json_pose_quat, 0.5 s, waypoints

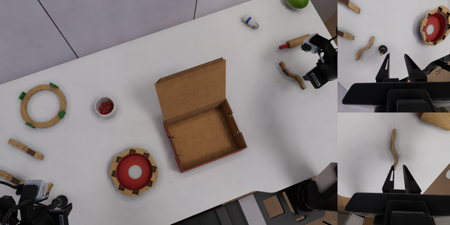R 322 -454 52, 24 7 -97, 26 -97 0, 22. L 226 315 96, 30 -28 -91, -35 -92 17, 37. Camera 171 51 843, 24 -9 -97, -36 -93 0
{"right": {"position": [0.322, -0.454, 0.052], "rotation": [0.018, -0.984, -0.130, -0.123], "gripper": 0.022}, "left": {"position": [0.226, 0.315, 0.096], "rotation": [0.115, 0.965, -0.160, 0.173], "gripper": 0.037}}

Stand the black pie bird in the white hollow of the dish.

{"right": {"rotation": [0.016, -0.984, -0.129, -0.125]}, "left": {"position": [0.231, 0.358, 0.077], "rotation": [0.068, 0.937, -0.248, 0.237], "gripper": 0.038}}
